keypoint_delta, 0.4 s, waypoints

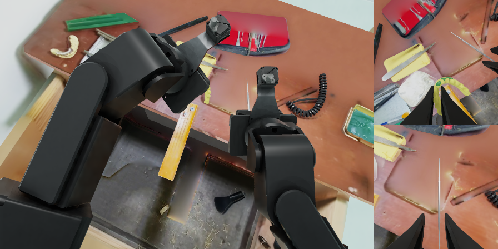R 119 498 155, -2 83 55, 100 1 2, 28. L 13 451 211, 38 88 28, 58 1 -82, 9. Camera 525, 1 96 28, 100 -1 0

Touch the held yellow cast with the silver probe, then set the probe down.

R504517502499502500508500500 L500500500495500508505500492
